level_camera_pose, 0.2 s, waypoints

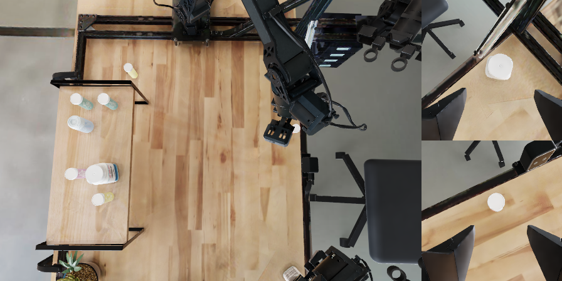R 217 612 139, 36 92 -17, -44 1 -90, 54. L 217 582 -277, 28 91 -30, -69 -2 -73, 70. Camera 730, 0 99 13, 100 0 0
R554653285536592483456501410054 L554646181528591470431498427070

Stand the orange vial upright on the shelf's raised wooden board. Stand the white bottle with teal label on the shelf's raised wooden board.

R558657284537592485460501408054 L558651177526591468426498433070
